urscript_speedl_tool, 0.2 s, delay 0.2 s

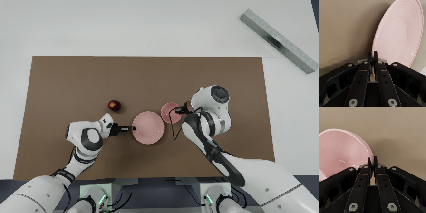R 136 780 97, -23 97 -5, 97 24 9, 6. L -147 854 3, 70 71 4, 71 -70 2, 6. Camera 887, 2 99 16, 100 -2 0

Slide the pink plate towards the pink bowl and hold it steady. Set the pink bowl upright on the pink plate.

speedl(in_tool([-0.058, -0.110, 0.028, 0.00, 0.02, -0.01]), a=5) # right
rq_move(254) # right
speedl(in_tool([0.002, 0.007, 0.031, 0.02, -0.01, 0.01]), a=5) # left
rq_move(255) # left
